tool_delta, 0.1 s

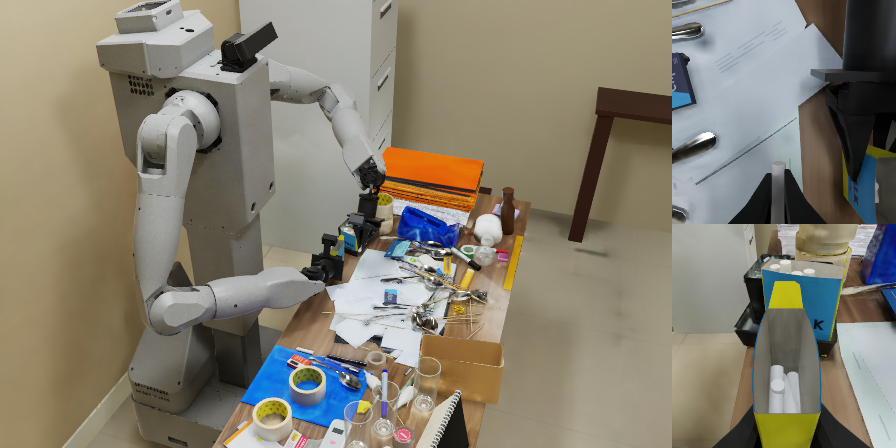R 1 1271 1665, 33 29 90, 94 0 -34, 25. L 77 1196 1632, -16 89 -42, -93 1 36, 8. Camera 1310, 0 56 83, 100 0 0

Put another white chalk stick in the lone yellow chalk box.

R500500500500500500497 L495526497501501498496
